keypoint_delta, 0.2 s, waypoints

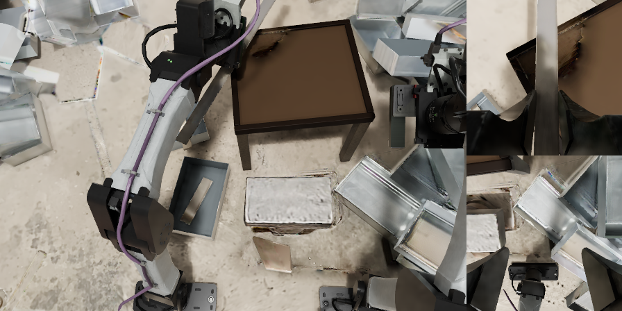R 278 568 272, 3 89 45, 100 0 -6, 87. L -48 581 525, 40 47 78, 89 0 -46, 26. Camera 884, -9 91 41, 100 10 0

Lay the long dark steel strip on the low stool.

R500500500 L532487503481496511527496488
